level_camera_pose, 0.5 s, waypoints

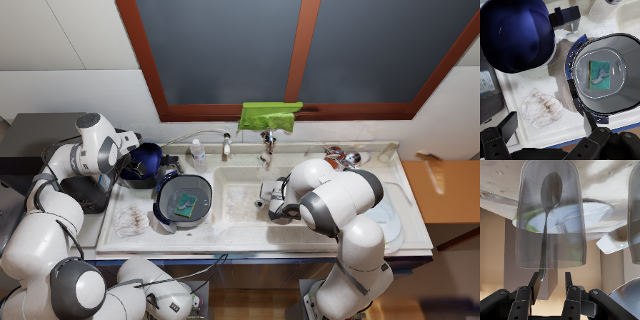R 422 1132 470, 96 23 -14, 15 -1 99, 36. L -432 951 548, 2 100 7, 96 -1 -27, 86. Camera 1277, 0 84 54, 100 0 0
R605783367596523486515499599036 L392738387502600507596499473086

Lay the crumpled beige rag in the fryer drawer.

R606784366596524484516500599036
